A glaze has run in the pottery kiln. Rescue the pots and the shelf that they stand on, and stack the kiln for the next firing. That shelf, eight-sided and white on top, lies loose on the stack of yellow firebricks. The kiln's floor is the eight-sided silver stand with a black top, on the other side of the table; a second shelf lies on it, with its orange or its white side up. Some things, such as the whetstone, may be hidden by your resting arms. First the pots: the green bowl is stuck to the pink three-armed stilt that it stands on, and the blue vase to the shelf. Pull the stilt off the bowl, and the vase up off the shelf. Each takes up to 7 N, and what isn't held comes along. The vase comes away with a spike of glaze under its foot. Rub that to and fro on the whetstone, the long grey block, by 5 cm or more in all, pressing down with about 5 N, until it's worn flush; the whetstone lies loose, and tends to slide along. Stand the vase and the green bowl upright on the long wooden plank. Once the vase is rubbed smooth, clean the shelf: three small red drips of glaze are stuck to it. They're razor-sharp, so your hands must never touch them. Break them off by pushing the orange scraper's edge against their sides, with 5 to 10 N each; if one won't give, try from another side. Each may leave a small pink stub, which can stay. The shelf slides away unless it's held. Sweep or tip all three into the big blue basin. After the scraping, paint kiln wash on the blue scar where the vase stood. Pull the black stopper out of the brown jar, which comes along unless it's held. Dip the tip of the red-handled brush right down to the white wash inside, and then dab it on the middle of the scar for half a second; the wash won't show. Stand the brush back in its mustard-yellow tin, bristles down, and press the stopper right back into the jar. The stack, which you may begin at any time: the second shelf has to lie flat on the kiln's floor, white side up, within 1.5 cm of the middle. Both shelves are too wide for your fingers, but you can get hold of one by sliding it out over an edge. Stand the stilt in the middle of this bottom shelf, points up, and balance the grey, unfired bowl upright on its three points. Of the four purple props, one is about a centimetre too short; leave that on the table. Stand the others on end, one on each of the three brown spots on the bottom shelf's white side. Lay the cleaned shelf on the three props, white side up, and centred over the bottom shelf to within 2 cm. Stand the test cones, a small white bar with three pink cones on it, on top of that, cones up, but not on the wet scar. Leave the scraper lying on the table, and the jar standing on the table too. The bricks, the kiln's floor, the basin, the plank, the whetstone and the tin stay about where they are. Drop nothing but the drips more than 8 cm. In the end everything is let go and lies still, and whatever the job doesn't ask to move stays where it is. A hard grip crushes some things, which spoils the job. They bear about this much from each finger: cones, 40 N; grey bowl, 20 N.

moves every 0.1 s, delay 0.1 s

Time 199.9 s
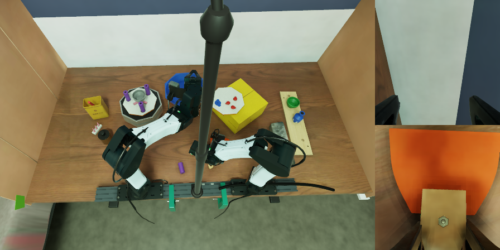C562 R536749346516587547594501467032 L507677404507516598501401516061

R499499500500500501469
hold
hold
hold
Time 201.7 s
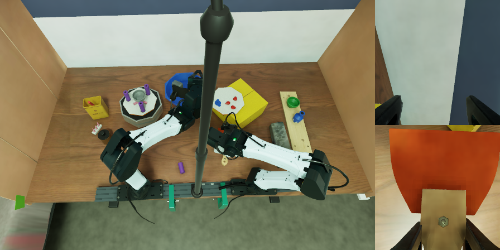C562 R545715341506591541599501483032 L514669398516512598500401512055

R502470497497487500490 L516476477504505499500
R503470498497487500490 L511491480503503500500
R509467498496487498490 L508501481502502501500
R513458498496485499490 L510507477501502502500
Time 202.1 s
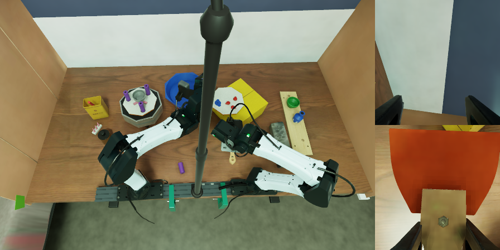C562 R550706339505593536600497494032 L521665392523510597499401510055

R505468500498487501490 L505510482500501503500
R505472502498486500490 L506522483501502504493
R510473502495486498490 L509530483501503503493
R514467504495485498490 L516543479500504506500
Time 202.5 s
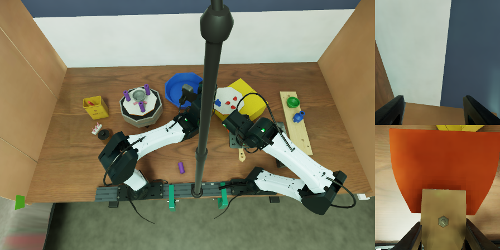C562 R555696339502594533600497502032 L525667388526507596497400508048

R508472505496486499490 L514541483499504506500
R508478508496484498490 L513548485499504507495
R511481512494484498490 L511549485501505505495
R515480516494483498490 L513555483501506506500
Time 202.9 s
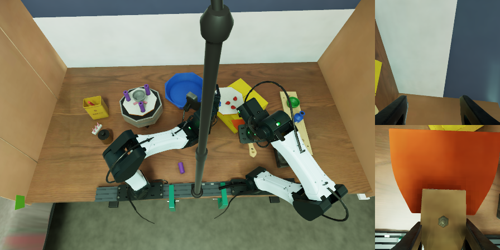C562 R562688340501595530600496509032 L530676384531504595496400505044

R508484513495484499490 L511549485499505508500
R508489517496482499490 L510549486500506507495
R511493523495483500490 L510547487502507504495
R515493528495483500490 L511556486501508506500
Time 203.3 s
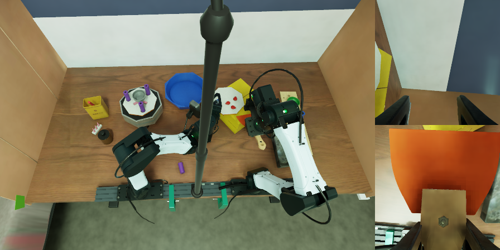C562 R568685346501597525598494517032 L533687382534499594495400501039

R513499534495480500490 L513562486500508508500
R511505538495479500490 L512558487500507506500
R511507540496479500490 L512556488500506506500
R510510541496480501490 L510556488499504506500
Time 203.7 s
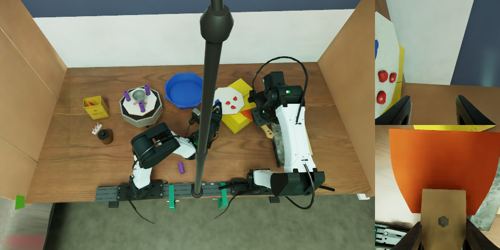C562 R574688356501599516595494531032 L536702381538498592495400499039

R509512542496481501490 L510555489499503506500
R508514542496482501490 L509554490499503505500
R506516542496482501490 L505536491499502505500
R506517542496483501490 L504518493499501504500
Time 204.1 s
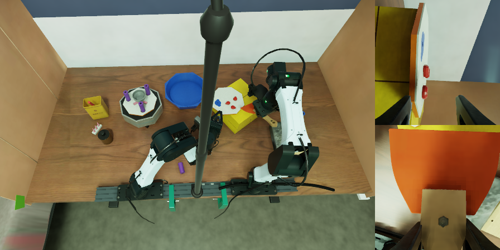C562 R579694368499600508589497545032 L538720380540501592499400501039

R504517539496484501490 L503500493
R502512530498488501490 L503498494
R501509526499490501490 L503499494
R501507524500491501490 L503499494
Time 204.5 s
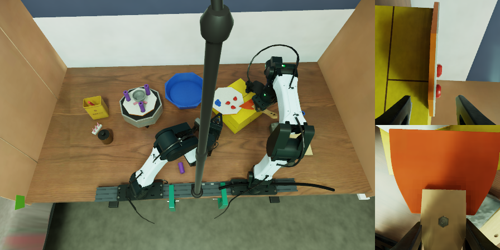C562 R580699377499600503583499556032 L539720379540501592500400501039

R501508525499492502490 L502499495
R501509522498493502490 L500499497
R500508519499494502490 L499499499
R499506516499494502490 L498499499
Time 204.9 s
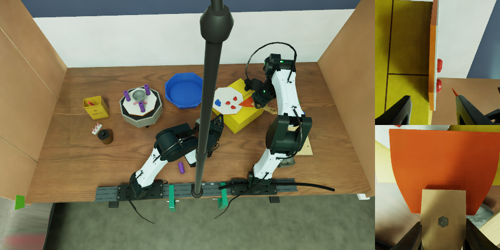C562 R581702382499600500580500561032 L540720378541501591501400501039

R499504515500495502490 L498499499
R499505515500496502490 L498499499
R499506514499496502490
R499506515499496501490 L498500500
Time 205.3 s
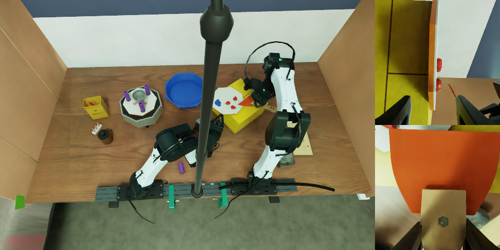C562 R582703385499600499577501563032 L540720378541501591501400501039

R498504512500497501490 L498500500
R498503509
R498501508
R498501508
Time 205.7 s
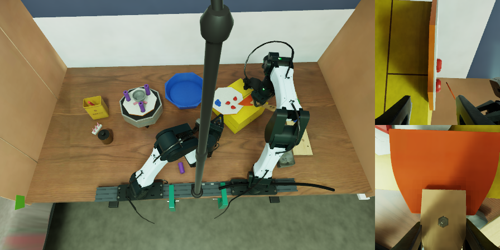C562 R582704386499600498577501564032 L540720378541501591501400501039

R498501508
R498501508
R498501506
R498501504
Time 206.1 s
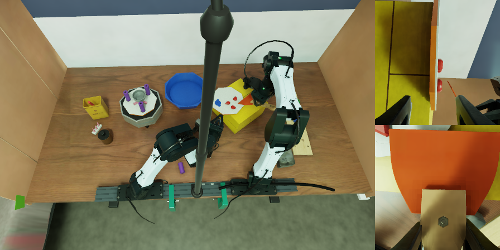C562 R582704387499600499576501565032 L540720378541501591501400501039

R498501502
R498500501
hold
hold
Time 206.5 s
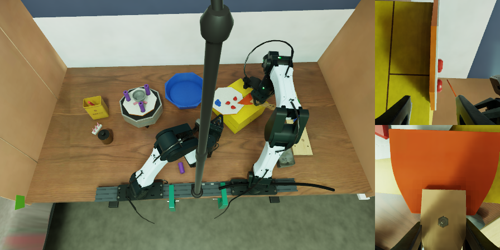C562 R582705388499600499576502565032 L540720378541501591501400501039

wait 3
L501503505
L503505510
L506505515
L509505518
L510506520
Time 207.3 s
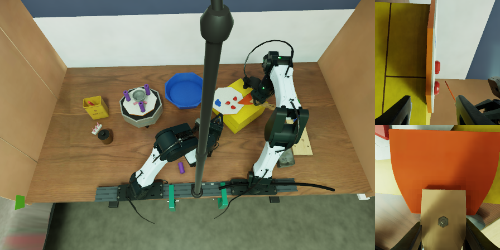C562 R581705388498600499576502565032 L540718380540499592499400500039

L512511516
L511512513
L511512512
L510512512
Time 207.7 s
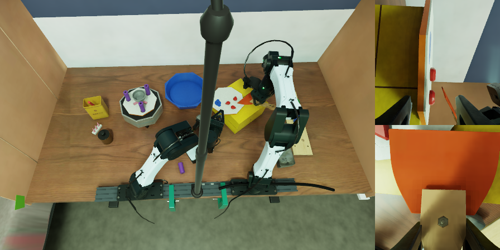C562 R581705388498600499576502565032 L541718384539499592499400499039

L510512511
L509512510
L509512509
L508512509
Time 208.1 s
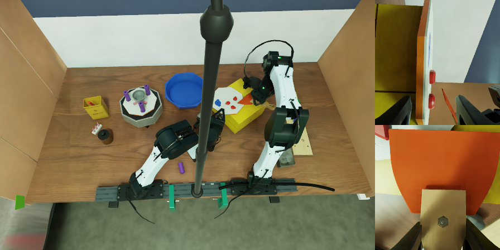C562 R581705388498600499576502565032 L542718385539499592499400499039

L508512509
L508512508
L508512507
L507512506
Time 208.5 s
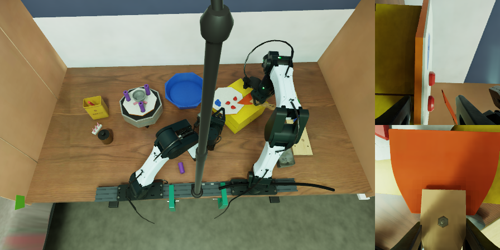C562 R581705388498600499576502565032 L542717386539499592499400499039

L507513506
L507513506
L505511504
L503505502
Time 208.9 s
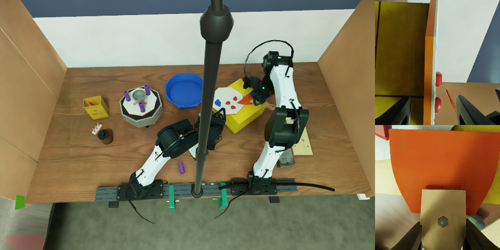C562 R581705388498600499576502565032 L543721387540501591501400501039

L502501501
hold
hold
hold
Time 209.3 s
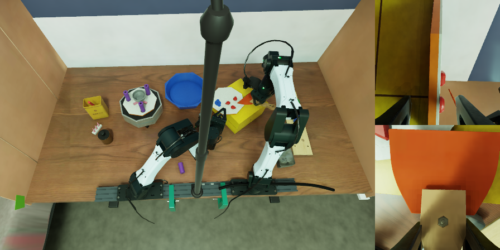C562 R581705388498600499576502565032 L544721388541501591500400501039

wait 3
L499500500501500499461
L499500500501500500461
L499499500501500500486
L499501500500500500493
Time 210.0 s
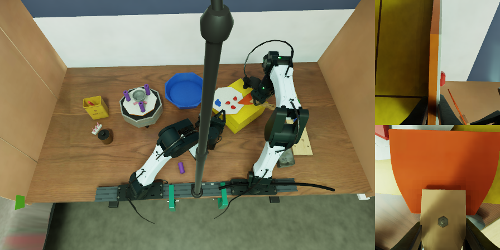C562 R581705388498600499576502565032 L544720388541500591500400500008

L500501500500500500493
L500501500500500500493
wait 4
R499503500 L500502499
R499506499 L501504499499500501493
R498509498 L502505498
R497513494498499501490 L502506497498500501493
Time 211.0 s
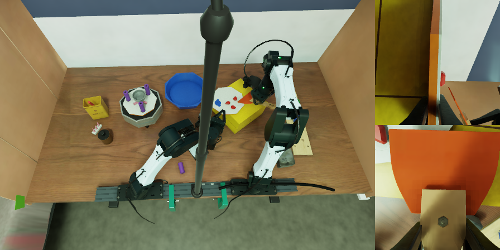C562 R582705389499600502576500565032 L544721388541500591499400500008

R497513492497499501490 L503507497497500501493
R497511491497499501490 L503509496497500501493
R498509492 L504510495496500501493
R497509492 L503511495496500502493
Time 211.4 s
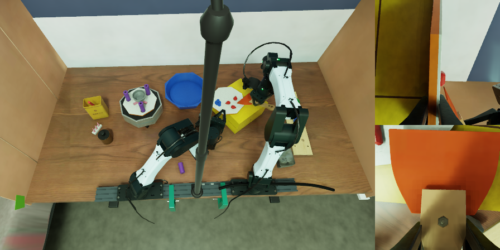C562 R582708389499600501576501565032 L544720388541500591500400500008

R497507493 L502511496496500502493
R497506493 L501510495497500501493
R497505493 L501510495497500501493
R497506493 L501511495496500501493
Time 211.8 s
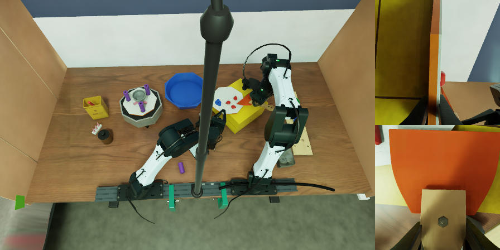C562 R582709389499600501576501565032 L544720388541500591500400500008

R496506493 L501511495496500501493
R496506493 L501510495497501501493
R494506495 L500510495497501501493
R492506497 L500510495497501501493
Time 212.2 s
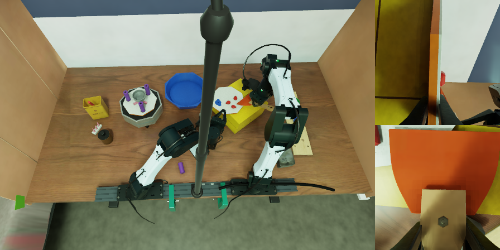C562 R582710389499600501576501565032 L545720388540500592500400500008

R490506499 L500509496
R490507501 L500509496
R490507503 L500509496
R491504504 L500509496
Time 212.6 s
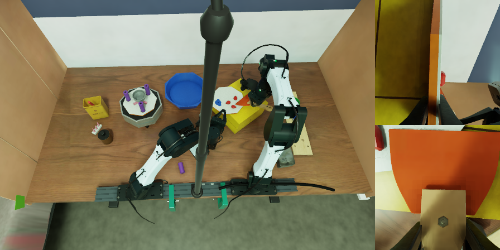C562 R580710390498600500575501566032 L545720388540500592500400500008

R490504505 L500509495
R491504505 L500509496
R491504504 L500509496
R491504504 L500509496
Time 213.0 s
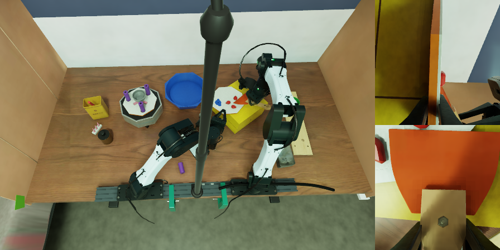C562 R578711392498600500575501566032 L545720388540500592500400500008

R491504505 L500509496
R489504506 L500509496
R488505507 L500509496
R487505508 L500509495
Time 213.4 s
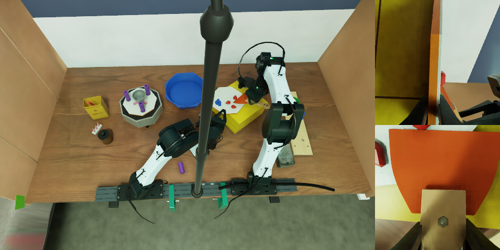C562 R578710393499600499575501566032 L545720388540500592500400500008

R486506509 L500509495
R484506511 L500509495
R484507511 L501509495498502501493
R483507512 L501509494498502501493
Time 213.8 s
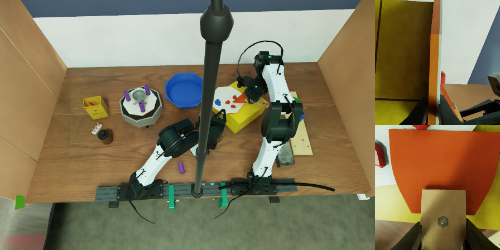C562 R577710394500600498575501566032 L544720389538500592500400500008

R483507512 L502509494497503501493
R482508513 L503509494497504501493
R487507505 L503509493498504501493
R487507505 L503509493498504500493
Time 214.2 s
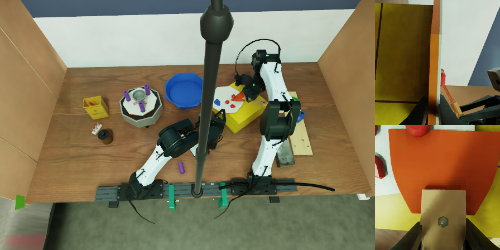C562 R575710396500600499575501566032 L544720389538501593500400501008

R487507505 L503509493498504501493
R487507505 L503509493498504501493
R487507505 L503509493498504501493
R487507505 L503509494498504501493
R487507505 L503509493498504500493
R487507505 L503509493498504501493
R487507505 L503509494498504501493
R487507505 L503509494498504501493
R488507505 L503509494498504500493
R487507505 L503509494498504501493
R487507505 L503509494498504501493
R486507506 L503509494498504501493
R486507508 L503509494498504501493
R485508509 L503509494498504501493
R484508510 L503509493498504501493
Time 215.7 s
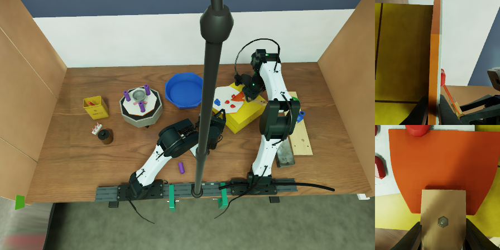C562 R575710396501600498575501566032 L544720389538501593500400501008

R484508509 L503509494498504501493
R484508509501501503490 L503509494498504501493
R484508509501501503490 L503509494498504501493
R484508509501501503490 L503509493498504501493
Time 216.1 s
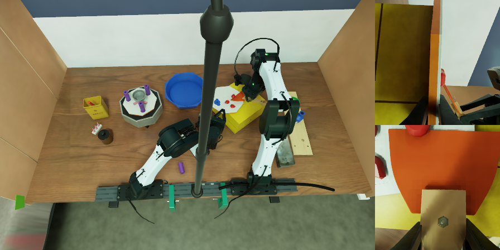C562 R575710397501600498575501566032 L544720389538501593500400501008

R485508509501500503490 L504509493498504501493
R485509509501500503490 L504509493498504501493
R485508508501500503490 L504509493498504500493
R485509508501500503490 L504509493498504501493
R485509508501500503490 L504509493498504501493
R485509508501500503490 L504509493498504501493
R485509508501500503490 L504509493498504501493
R485509508501500503490 L504509493498504501493
R485509508501500503490 L504509493498504500493
R484509510501500503490 L504509493498504501493
R483509511501500503490 L504509493498504501493
R482509512501500503490 L504509493498504501493
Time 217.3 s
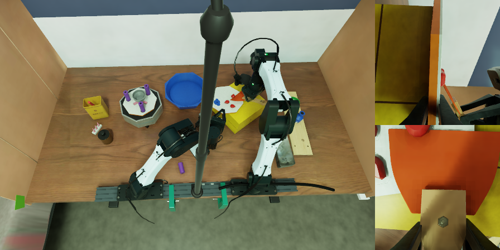C562 R575710397501600498575500566032 L543720389537501593500400501008

R482509512501500504490 L504509493498504501493
R486508505498500503490 L504509493498504501493
R492507500497501502490 L504509493498504501493
R494506498 L504509493498504501493
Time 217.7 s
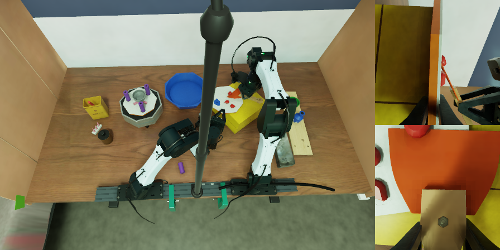C562 R571711401498600502576500565032 L543720389537501593500400501008

R495506496 L504509493498505501493
R496506496 L504509493498504501493
R496506496 L504509493498504501493
R496505496 L504509493498504501493
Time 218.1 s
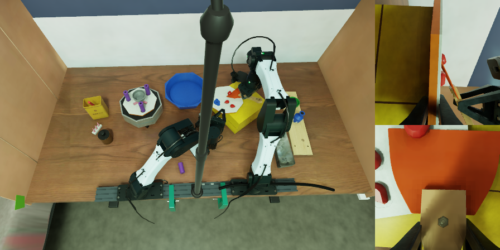C562 R571711401498600501576501565032 L543720389537501593500400501008

R497505497 L504509493498504501493
R498505498 L504509493498504501493
R499505498 L504509493498504501493
R499505498 L504509493498504501493
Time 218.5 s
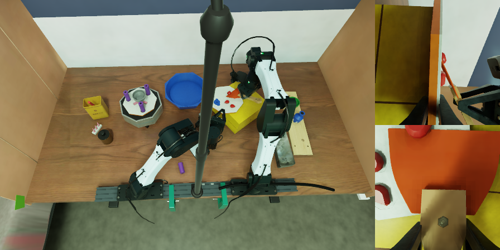C562 R570711401497600501576501565032 L543720389537501593500400501008

R499505498 L504509493498504501493
R499505498 L504509493498504501493
R499504498 L504509493498504501493
R499504498 L504509493498504501493
R500504499 L504509493498504501493
R500504499 L504509493498504501493
R500504499 L504509493498504501493
R500504499 L504509493498504501493
R500504499 L504509493498504501493
R500504498 L504509493498504501493
R501502500 L504509493498504501493
R502500501 L504509493498504501493
R502495501 L504509493498504501493
R502490501 L504509493498504501493
R502490501 L504509493498504501493
R503491501 L504509493498504501493
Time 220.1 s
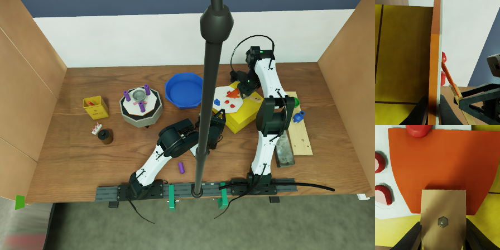C562 R570711402497600498576503565032 L543720389537501593500400501008

R503492500 L504509493498504501493
R503492500 L504509493498504501493
R506482498 L504509493498504501493
R509472496503500499490 L504509493498504501493
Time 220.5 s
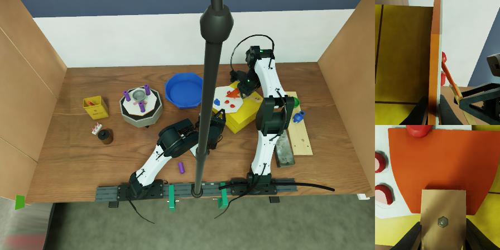C562 R570710401497600496576504565032 L543720389537501593500400501008

R505468490504505499490 L504509493498504501493
R501467486507510499490 L504509493498504501493
R497465477507517499490 L504509493498504501493
R493461470507522499490 L504509493498504501493
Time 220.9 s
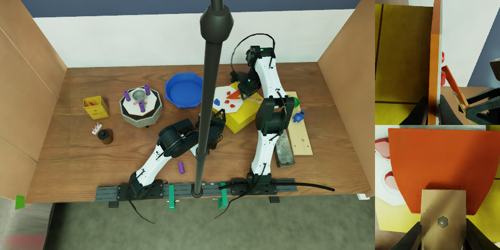C562 R569708396497600492579507561032 L543720389537500593499400501008

R493460467508527499490 L504509493498504501493
R494464466507529498490 L504509493498504501493
R495470465506531498490 L504509493498504501493
R494475465506531498490 L504509493498504501493
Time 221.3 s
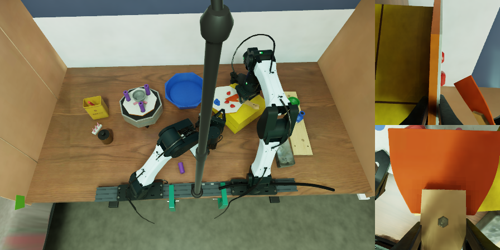C562 R564701385497600493591506541032 L543720389537500593499400501008

R494482465506532498490 L504509493498504501493
R494487466506532498490 L504509493498504501493
R499487477506525499490 L504509493498504501493
R500492484508523499490 L504509493498504501493
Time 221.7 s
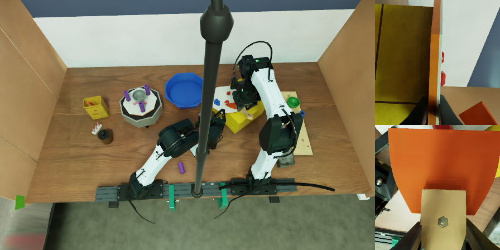C562 R560700373498600491599504516032 L543720389537500593499400501008

R501497487508522499490 L504509493498504501493
R500498485507521499490 L504509493498504501493
R502493491507516499490 L504509493498504501493
R503492494508514499490 L504509493498504501493
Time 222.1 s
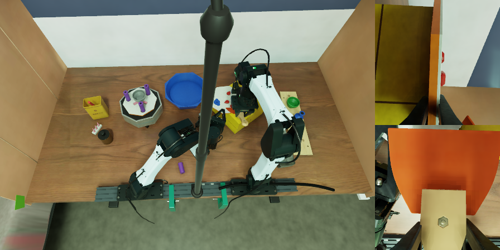C562 R559703369497600490600502499032 L543720389537500593499400501008

R504494495508513499490 L504509493498504501493
R504494494508512499490 L504509493498504501493
R504493496508511499490 L504509493498504501493
R504493497508510499490 L504509493498504501493
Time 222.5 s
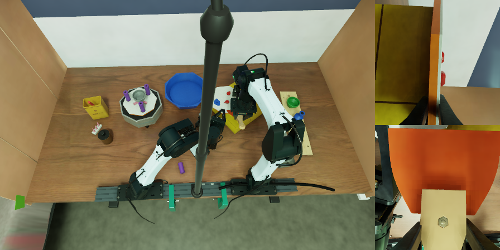C562 R558706367498600491599501490032 L543720389537500593499400501008

R504494497508510499490 L504509493498504502493
R504494496508510499490 L504509493498504502493
R504491498508508500490 L504509493498504501493
R505488500508506500490 L504509493498504501493
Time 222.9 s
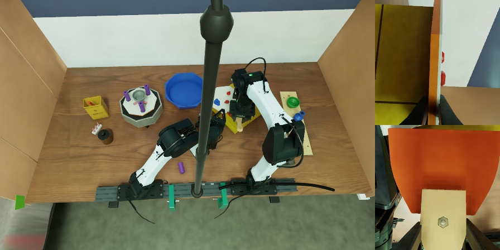C562 R557708365498600490599501483032 L543720389537500593499400501008

R505487502508504500490 L504509493498504501493
R505487502508503500490 L504509493498504502493
R505487502508503500490 L504509493498504502493
R505487502508502500490 L504509493498504501493
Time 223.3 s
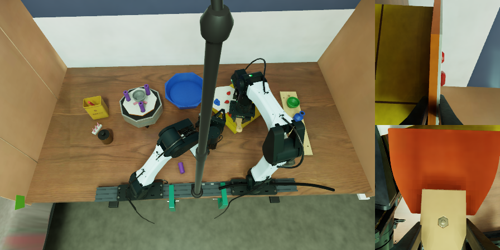C562 R557708365498600491598501481032 L543720389537500593499400501008

R505489501507502500490 L504509493498504501493
R505493501504502499490 L504509493498504501493
R504498501 L504509493498504502493
R502500501 L504509493498504502493
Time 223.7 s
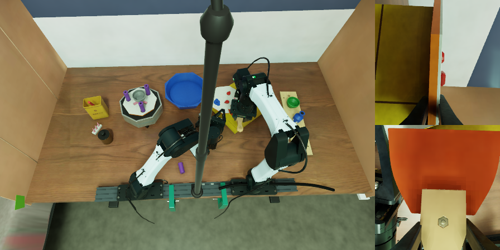C562 R558705366498600498598502480032 L543720389537500593499400501008

L504509493498504501493
L504509493498504501493
L504509493498504502493
L504509493498504502493
R500506501501500500490 L503509493498504501493
R500512501 L503509493498504501493
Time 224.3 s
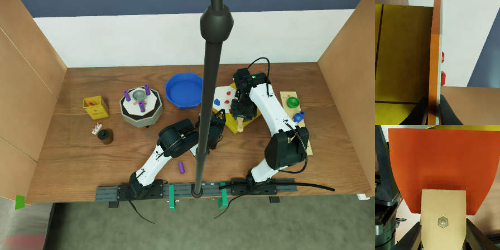C562 R558705366498600498598502480032 L543720389537500593499400501008

R501513499 L502510493498504502493
R501508497 L502509493498504502493
R500504499 L502510492498504502493
R500504499 L501510492498504501493
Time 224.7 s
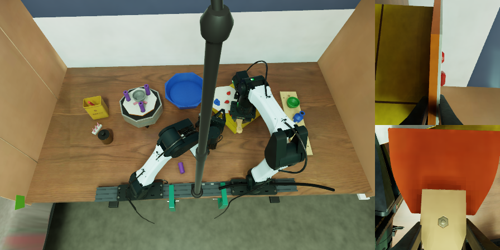C562 R558709366498600498598501480032 L543720389537500593499400501008

R500503500 L501510492498504501493
R501502499 L500510493498504502493
R501501500 L500510493498504502493
R501502500 L500510494498503502493
